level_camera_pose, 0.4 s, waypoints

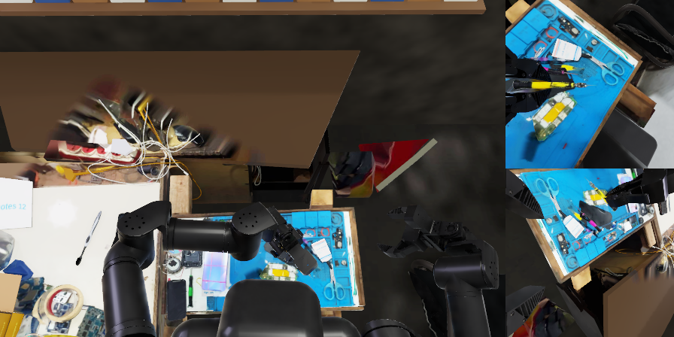R 387 1133 303, -58 77 27, 42 0 91, 94. L 134 1194 243, 28 95 -12, -79 15 -60, 9. Camera 1289, 1 91 41, 100 -1 0
R597783326442577527542500591094 L534799311528595488421515440009

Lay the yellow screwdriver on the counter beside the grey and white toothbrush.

L533796310528595488421515440000
